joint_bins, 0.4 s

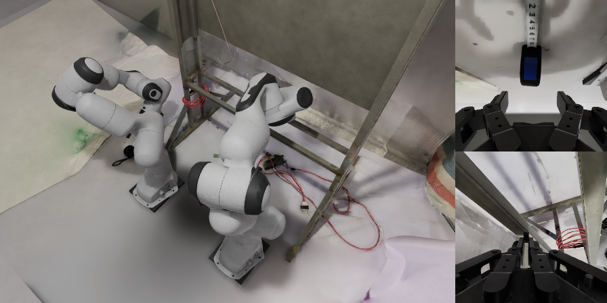R joints 5 -34 15 -148 60 134 54, 417 -6 387, 29 64 -71, -90 43 1, 6. L joints -49 -41 101 -154 63 82 -51, 49 492 93, -82 0 -57, 0 -100 1, 64. Camera -428 -495 1383, 45 36 -82, 63 -78 0

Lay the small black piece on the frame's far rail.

127 131 128 128 130 131 128 0 128 128 128 128 128 128 128 192
